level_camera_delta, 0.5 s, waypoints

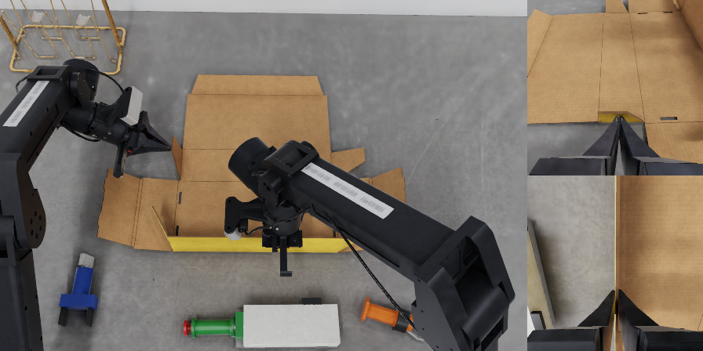R 41 793 285, 0 100 -3, 0 3 100, 3. L -168 791 460, 79 62 -2, -4 1 -100, 0. Camera 853, 1 89 45, 100 -1 0

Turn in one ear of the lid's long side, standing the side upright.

R500500500500500500497 L508491498500496468575
